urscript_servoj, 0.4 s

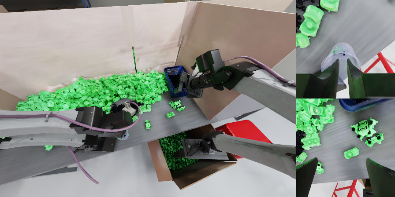R joints 22 65 61 -49 -1 33, 250 -184 199, 55 24 -80, -8 -94 -34, 87. L joints -76 56 33 -51 -16 -44, 63 155 69, 34 -19 -92, -50 -87 0, 14. Camera -75 -1 569, 61 3 -79, 3 -100 -2
servoj([0.3869, 1.1322, 1.0559, -0.8520, -0.0114, 0.5799]) # right
rq_move(1) # right
servoj([-1.3195, 0.9749, 0.5809, -0.8916, -0.2804, -0.7599]) # left
rq_move(213) # left

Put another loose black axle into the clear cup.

rq_move(0) # right
servoj([-1.1525, 0.9938, 0.7752, -1.0481, -0.2758, -0.7451]) # left
rq_move(212) # left
